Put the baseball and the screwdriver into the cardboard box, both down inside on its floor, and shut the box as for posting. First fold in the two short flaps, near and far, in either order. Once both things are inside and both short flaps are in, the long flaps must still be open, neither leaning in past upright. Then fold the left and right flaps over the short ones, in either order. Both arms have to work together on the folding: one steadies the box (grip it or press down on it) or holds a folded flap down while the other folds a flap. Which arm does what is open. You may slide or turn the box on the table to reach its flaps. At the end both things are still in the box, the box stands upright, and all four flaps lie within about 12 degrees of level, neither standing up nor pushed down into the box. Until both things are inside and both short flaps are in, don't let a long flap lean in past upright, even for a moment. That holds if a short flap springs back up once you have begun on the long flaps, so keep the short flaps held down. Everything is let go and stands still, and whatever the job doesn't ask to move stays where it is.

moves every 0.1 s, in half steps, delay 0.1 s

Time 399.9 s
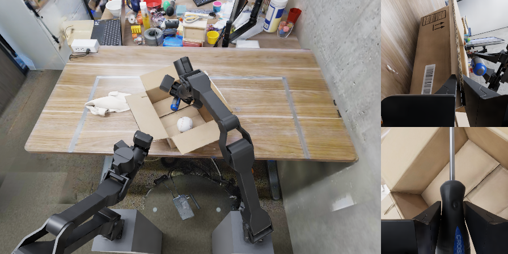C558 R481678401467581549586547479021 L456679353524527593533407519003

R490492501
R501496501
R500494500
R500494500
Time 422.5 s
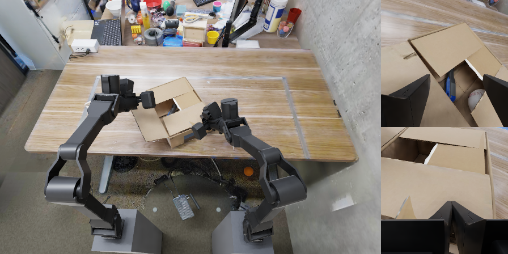C558 R508684380445553565576499565000 L450667388543555571586451486039

R501508499 L434488461506450443493
R501508499 L431488459506452443473
R500508497 L432488457505454442493
R501506499 L437498461505460445481
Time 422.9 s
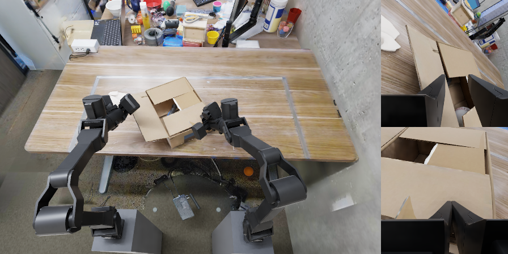C558 R508684380445553565576499565000 L436666380532539586561422513006

R500508497 L445510467503466449500
R499508499 L470548490503482469490
R499508499 L490580510504492484500
R501506499 L510582527504502496500
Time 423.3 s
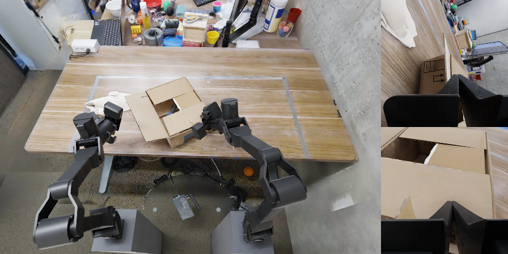C558 R508684380445553565576499565000 L429676377525532591538410521000

R501508499 L517562540
R499508499 L521528550503504500500
R500506497 L522510554503506497500
R501506499 L524482547504506499500
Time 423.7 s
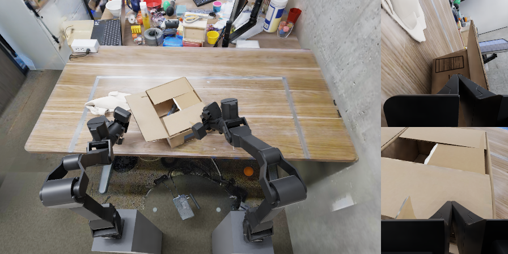C558 R508684380445553565576499565000 L433686385528531591538409520000

R499508499 L524468536503506500500
R501508499 L530438527503508503500
R501508499 L535418521500510503500
R499508499 L548412526503516511500
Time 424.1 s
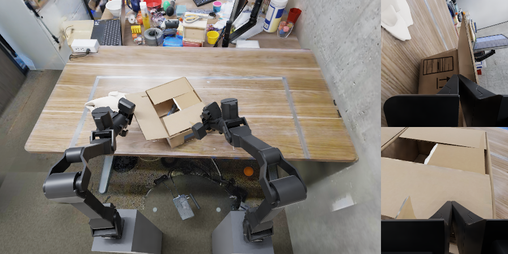C558 R508684380445553565576499565000 L438678391533532589539410519000

R499508499 L558422530501520518500
R501508499 L566440533501526530500
R500508497 L569456533503530537500
R500508497 L566478533504534541500
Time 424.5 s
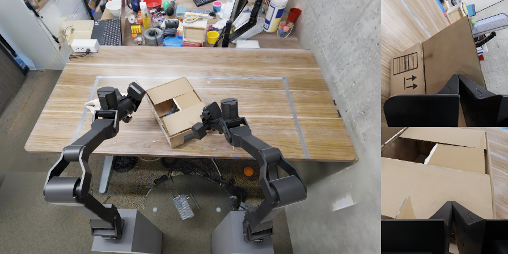C558 R508684380445553565576499565000 L451667397542540582557418511000

R501508499 L561492533503534542500
R500508497 L556504529503534542500
R500508497 L552510527503534542500
R500508497 L547518524503534540500
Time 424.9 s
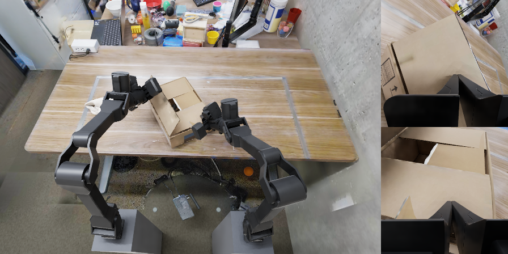C558 R508684380445553565576499565000 L462670403548553570578438494000

R501508499 L538524521503534540500
R501508499 L532528519501532538500
R501508499 L525530514501530538500
R500508497 L517526511501526533500
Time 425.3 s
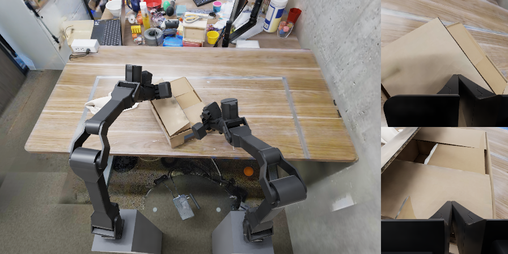C558 R508684380445553565576499565000 L469678406547567558588460475000

R500508497 L513526507500522528500
R500508497 L506520506503514517500
R500508497 L504516504504508507500
R499508499 L501508504
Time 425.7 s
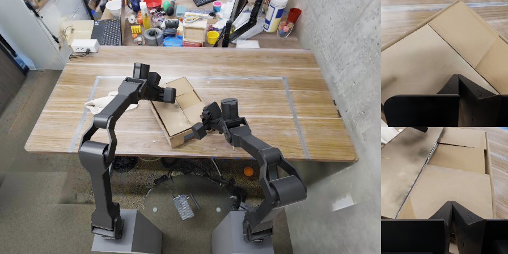C558 R508684380445553565576499565000 L471683407544573552589472464000

R501508499 L500496503
R500508497 L501494501
R501508499 L501496501
R501508499
R501506499 L501494501
R500506497 L500496500
R500506497
R499508499
R501508499
R501506499
R500508497
R499508499
R501508499
R500508497
R500508497
R501508499
R504488496 L499478499
R504464493 L497458494
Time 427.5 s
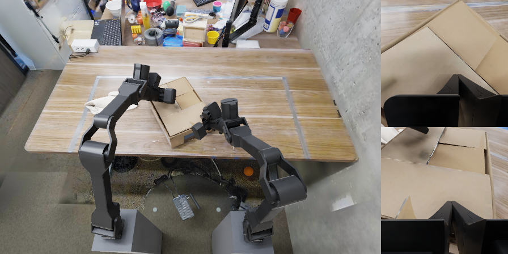C558 R508684380445554564576500565000 L471683407545573553589472464000

R520436483499500499514 L483430486500500500514
R531412478501500499510 L469416477500500500510
R554414469504504496535 L445422467500500500534
R572428462506508494521 L430436460499500501521
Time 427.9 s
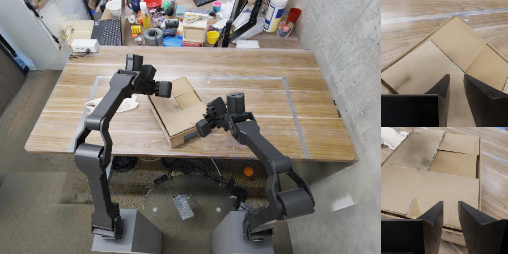C558 R515672375447556563577500564021 L465667403544572553589472464021

R578440460504512493538 L423450458497498503539
R574444461503512492520 L425450461500496503520
R554458469501510493522 L442464470501496504522
R538466479503508494507 L461474480501496504507
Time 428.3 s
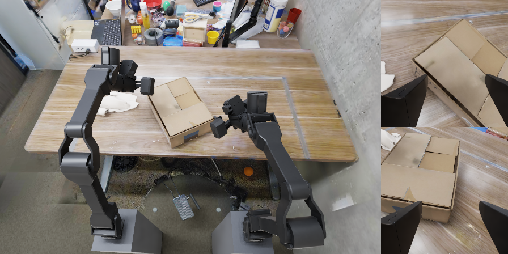C558 R529662368455558568581495558064 L450657396542573554590474466064

R516480490503502497506 L483488489500498503506
R506488497 L496496496
R500494500
R499494501
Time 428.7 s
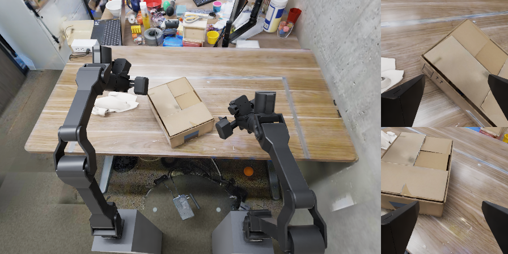C558 R531660366457559568582494557069 L448656395540574554591475467070

R500492503
R500492503
R499494499
R500498500
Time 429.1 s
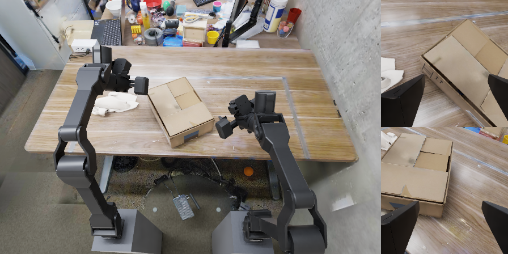C558 R531659367457558569582493557069 L448656395540574554591475467070

R501500501
hold
hold
hold
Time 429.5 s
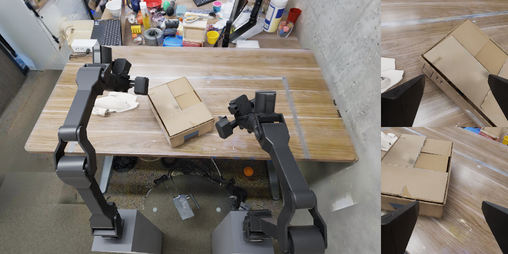C558 R531659367457558569582493557069 L448656395540574554591475467070

hold
hold
hold
hold
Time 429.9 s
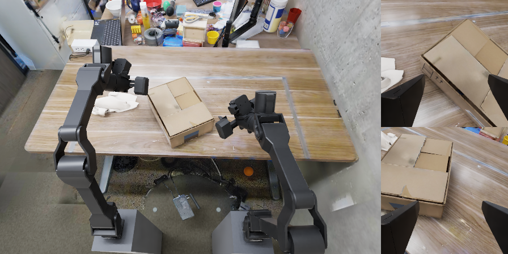C558 R531659367457558569582493557069 L448656395540574554591475467070

hold
hold
hold
hold
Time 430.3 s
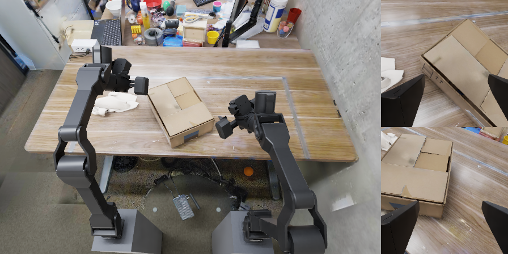C558 R531659367457558569582493557069 L448656395540574554591475467070

done
